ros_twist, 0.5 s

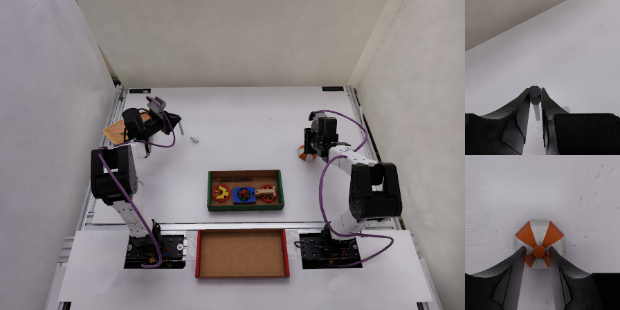R 392 -286 41, 71 4 -71, 6 -100 0, 31. L 475 253 131, 74 -66 -11, -66 -75 1, 15. Camera -181 18 937, 51 1 -86, 0 -100 -1

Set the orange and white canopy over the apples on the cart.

right_twist: {linear: {x: -0.001, y: 0.000, z: -0.003}, angular: {x: -0.01, y: 0.00, z: 0.00}}
right_gripper: {position: 0.015}
left_twist: {linear: {x: 0.000, y: 0.000, z: 0.000}, angular: {x: 0.00, y: 0.00, z: 0.00}}
left_gripper: {position: 0.000}
